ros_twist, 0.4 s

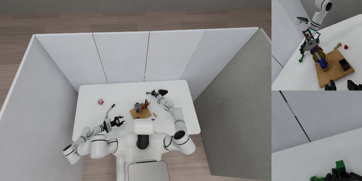R 575 -184 31, 75 25 -61, 4 -94 -33, 10. L 268 135 108, 46 -78 -43, -85 -26 -46, 32. Camera -120 43 1356, 48 -3 -88, -4 -100 1

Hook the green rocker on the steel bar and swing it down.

right_twist: {linear: {x: -0.011, y: 0.006, z: 0.100}, angular: {x: -0.03, y: -0.07, z: 0.05}}
right_gripper: {position: 0.000}
left_twist: {linear: {x: 0.000, y: 0.000, z: 0.000}, angular: {x: 0.00, y: 0.00, z: 0.00}}
left_gripper: {position: 0.032}
